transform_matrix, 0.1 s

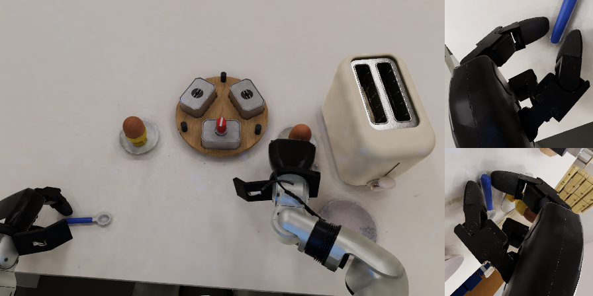R 339 -111 9, 10 -11 -99, 98 15 8, 17, tips 6 73 129, 4 97 125, -40 44 61. L 209 312 13, 5 -42 -91, -99 -11 0, 21, tips -2 -72 130, -2 -98 132, -41 -42 56. Camera 50 -8 677, 45 3 -89, 6 -100 0
right matrix: -0.143 0.985 0.099 0.339 0.982 0.153 -0.109 -0.111 -0.123 0.081 -0.989 0.009; gripper: 0.017; thumb: 0.006 0.073 0.129; index: 0.004 0.097 0.125; middle: -0.040 0.044 0.061
left matrix: 0.100 -0.994 0.051 0.209 -0.903 -0.112 -0.416 0.312 0.419 -0.005 -0.908 0.013; gripper: 0.021; thumb: -0.002 -0.072 0.130; index: -0.002 -0.098 0.132; middle: -0.041 -0.042 0.056

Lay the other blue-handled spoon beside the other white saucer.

right matrix: -0.143 0.985 0.098 0.340 0.982 0.153 -0.109 -0.111 -0.123 0.081 -0.989 0.009; gripper: 0.024; thumb: 0.006 0.074 0.129; index: 0.005 0.096 0.125
left matrix: 0.092 -0.995 0.049 0.209 -0.900 -0.104 -0.424 0.308 0.427 -0.005 -0.904 0.009; gripper: 0.013; thumb: -0.002 -0.073 0.130
